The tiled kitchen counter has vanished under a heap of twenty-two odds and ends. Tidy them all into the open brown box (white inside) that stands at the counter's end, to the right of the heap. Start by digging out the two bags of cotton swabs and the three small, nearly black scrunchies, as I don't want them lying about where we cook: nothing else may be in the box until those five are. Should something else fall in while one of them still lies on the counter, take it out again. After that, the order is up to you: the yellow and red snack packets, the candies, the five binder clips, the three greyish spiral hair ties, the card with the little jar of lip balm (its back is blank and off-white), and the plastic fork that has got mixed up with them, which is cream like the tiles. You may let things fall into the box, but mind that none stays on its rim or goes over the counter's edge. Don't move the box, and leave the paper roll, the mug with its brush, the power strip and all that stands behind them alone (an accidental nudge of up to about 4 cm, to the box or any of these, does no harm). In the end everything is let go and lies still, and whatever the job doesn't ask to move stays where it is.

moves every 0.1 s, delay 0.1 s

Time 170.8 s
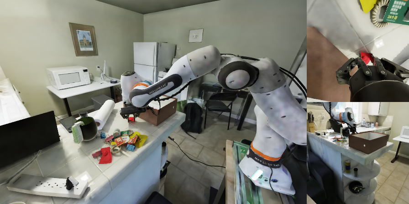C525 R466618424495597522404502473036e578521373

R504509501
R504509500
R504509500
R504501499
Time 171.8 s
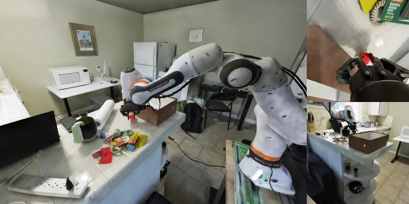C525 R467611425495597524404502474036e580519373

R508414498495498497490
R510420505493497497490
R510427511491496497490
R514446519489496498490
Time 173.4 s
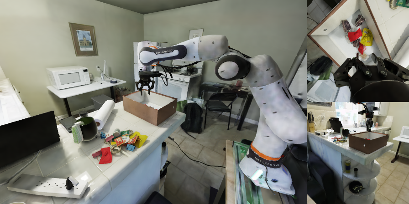C525 R489582458501600502404502471057e587517390

R485488470496496501500
R483489458496496501500
R482489450497497500500
R483489445497498500500
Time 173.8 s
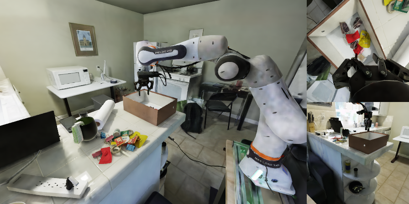C525 R485582453501600501405501468061e586518389

R486489443498498500500
R489490443
R492490445
R492491447
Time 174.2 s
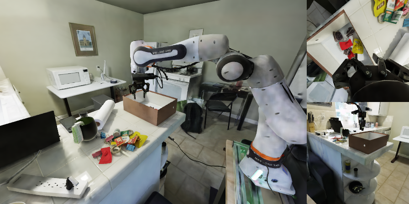C525 R479582438501600500406501467061e585517384

R492492448499498501500
R491494449
R491495450
R491497450
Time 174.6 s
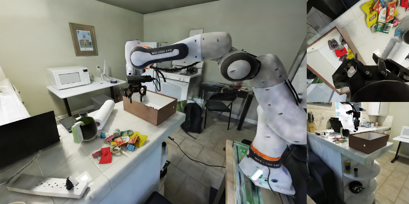C525 R475583424501600499406501466061e585515379

R491498451
R491499451500498501500
R491500452
R491501452
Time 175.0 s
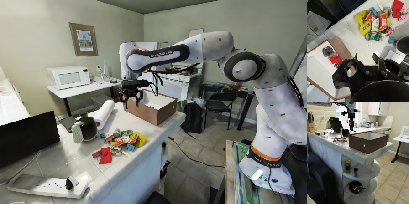C525 R471586410501600499406501465061e584515375

R490502453
R490503453
R489504453500499501500
R487505454
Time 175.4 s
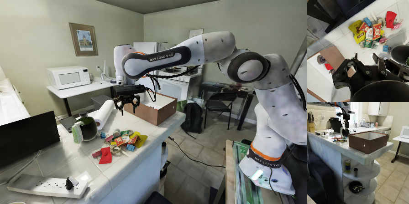C525 R467589396501600498407501464061e583515371

R486505456
R489503468
R489502473500499501500
R489501476
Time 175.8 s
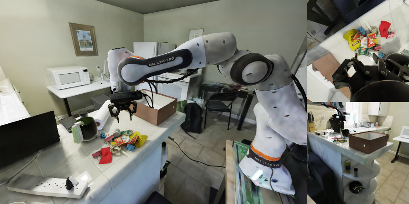C525 R464593384502600498407501464061e582516367

R489500477
R488498478
R489496484
R489495486
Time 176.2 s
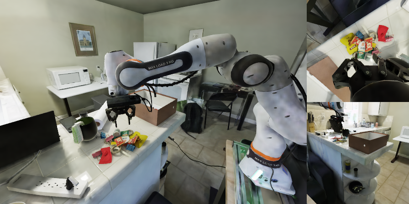C525 R463595379502600498407501463061e581517365

R489494488
R489494488
R489494487
R488495487501499501500
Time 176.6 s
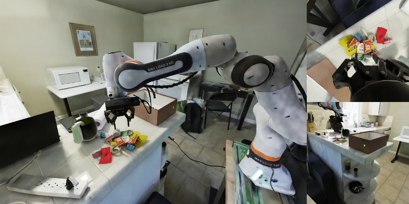C525 R463596376502600498407501463061e580518365

R488495486
R489494488
R490493491
R491492494
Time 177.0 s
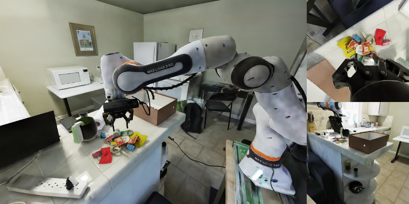C525 R462597373502600499407501463061e579518364

R492491495
R493491496
R493491496
R495493496
